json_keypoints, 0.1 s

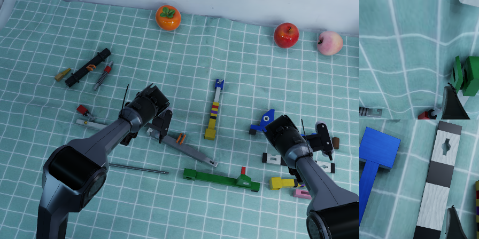R 347 -267 69, 1 -46 -89, -97 -21 10, 33. L 392 216 56, 9 42 -91, -99 11 -5, 37. Camera -5 3 1022, 41 6 -91, 15 -99 0
{"right": {"points": [345.1, -211.1, 175.7, 372.8, -261.0, 66.8, 320.9, -272.4, 72.0]}, "left": {"points": [381.6, 166.0, 164.9, 363.6, 219.0, 55.0, 420.3, 212.8, 57.6]}}

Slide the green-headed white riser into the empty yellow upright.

{"right": {"points": [335.1, -222.0, 171.3, 352.7, -276.1, 62.2, 299.4, -281.8, 69.9]}, "left": {"points": [382.2, 163.3, 169.0, 362.7, 219.4, 60.8, 420.2, 212.3, 62.3]}}
